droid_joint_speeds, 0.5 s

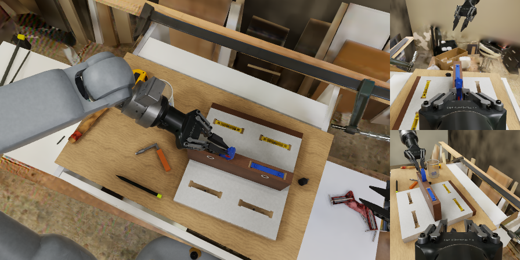R joints -56 -36 25 99 93 -14 -70, 399 -264 573, 31 76 -56, 93 -38 0, 34. L joints 81 41 -50 -111 -105 10 53, 377 37 538, 7 -86 -50, -100 -9 2, 12. Camera 167 18 1161, 34 15 -93, 42 -91 0

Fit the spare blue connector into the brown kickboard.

[0.00, 0.00, 0.00, 0.00, 0.00, 0.00, 0.00, 0.66, -0.03, 0.53, -0.13, 0.22, 0.06, 0.38, 0.20, 0.94]
